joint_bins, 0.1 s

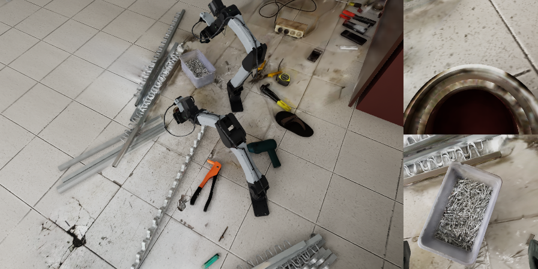R joints -58 69 94 -81 -8 -11, 152 -515 318, 40 -40 -82, -71 -71 -1, 97. L joints -57 137 101 -4 0 0, 346 -216 38, 42 -63 -65, -83 -55 0, 73. Camera 325 724 1282, -6 -53 -85, -99 11 0

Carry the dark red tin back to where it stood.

128 128 128 128 128 128 255 129 122 128 123 128 127 175
